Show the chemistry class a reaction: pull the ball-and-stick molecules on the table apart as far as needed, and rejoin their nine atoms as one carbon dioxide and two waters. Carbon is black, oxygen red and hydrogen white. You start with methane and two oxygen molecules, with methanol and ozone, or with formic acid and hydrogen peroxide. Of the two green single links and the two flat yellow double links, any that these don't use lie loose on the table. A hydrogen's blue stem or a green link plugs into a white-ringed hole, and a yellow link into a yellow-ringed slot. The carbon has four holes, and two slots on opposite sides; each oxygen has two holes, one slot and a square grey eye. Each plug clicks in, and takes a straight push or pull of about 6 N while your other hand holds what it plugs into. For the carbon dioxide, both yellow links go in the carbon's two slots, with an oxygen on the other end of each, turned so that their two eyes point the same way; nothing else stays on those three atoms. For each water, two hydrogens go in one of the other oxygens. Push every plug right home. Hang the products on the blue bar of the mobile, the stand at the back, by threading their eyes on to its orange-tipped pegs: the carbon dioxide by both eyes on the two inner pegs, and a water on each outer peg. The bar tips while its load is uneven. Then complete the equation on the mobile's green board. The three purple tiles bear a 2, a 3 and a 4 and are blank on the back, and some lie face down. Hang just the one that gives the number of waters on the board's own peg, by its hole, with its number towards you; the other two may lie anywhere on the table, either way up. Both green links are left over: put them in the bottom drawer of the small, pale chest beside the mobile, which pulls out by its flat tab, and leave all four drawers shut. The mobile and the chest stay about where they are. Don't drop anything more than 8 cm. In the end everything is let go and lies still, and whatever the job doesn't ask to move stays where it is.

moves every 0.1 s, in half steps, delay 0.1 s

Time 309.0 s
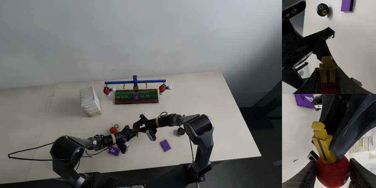C556 R484722338413549502455419538045 L487721330585535540476593472019

L500500500500500500482
L500500500500500500482
L498500500500500500482
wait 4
R500500500500500500515
R500500500500500500515
R514492501500500500513
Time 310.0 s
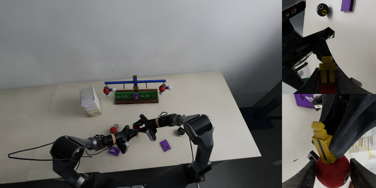C556 R484722338413549502455419538052 L487721330585535540476593472019

R528486500
R554482504498504496500
R573482510499506492500
R576496526499516486505
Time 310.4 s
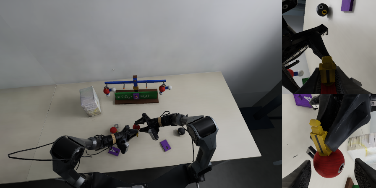C556 R489719339413549504456419539059 L487721330585535540476593472019

R569510539498524480505
R566522551498534476500
R569530562498540472500
R573530564498542472500
